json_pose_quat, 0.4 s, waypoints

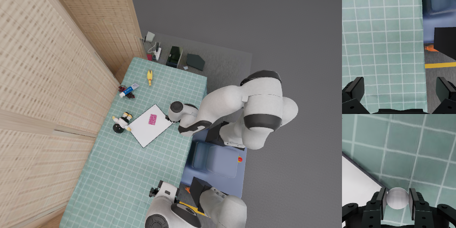R 432 -180 51, 2 2 -100, -98 -20 -3, 27. L 322 247 296, -3 -1 -100, -100 2 3, 85. Camera 368 44 1076, 10 -25 -96, -93 -36 0
{"right": {"position": [0.432, -0.180, 0.051], "rotation": [0.014, -0.775, 0.632, -0.003], "gripper": 0.027}, "left": {"position": [0.322, 0.247, 0.296], "rotation": [0.015, 0.700, -0.714, -0.006], "gripper": 0.085}}

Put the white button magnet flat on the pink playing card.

{"right": {"position": [0.548, -0.153, 0.045], "rotation": [0.001, -0.770, 0.638, 0.003], "gripper": 0.000}}
